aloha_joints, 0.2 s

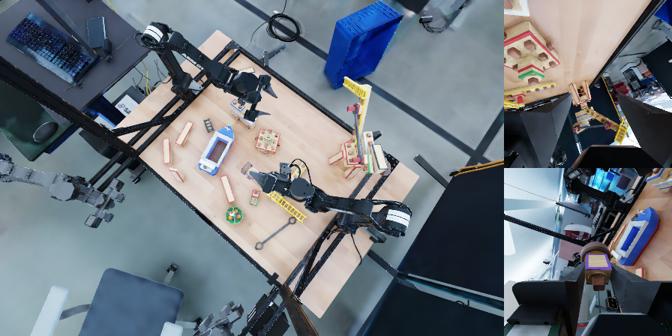R joints 19 81 26 52 3 69, -115 -65 220, -25 97 -6, 36 3 -93, 31. L joints 18 83 47 1 -12 -163, 161 73 166, 44 -69 -58, 89 28 36, 69. Camera -271 -193 1109, 18 16 -97, 65 -76 0
[0.320, 1.447, 0.818, 0.015, -0.210, -2.842, 0.86, 0.339, 1.417, 0.458, 0.911, 0.052, 1.210, 0.39]

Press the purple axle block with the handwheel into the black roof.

[0.484, 1.417, 0.831, -0.152, -0.156, -2.879, 0.87, 0.339, 1.417, 0.458, 0.911, 0.052, 1.210, 0.00]
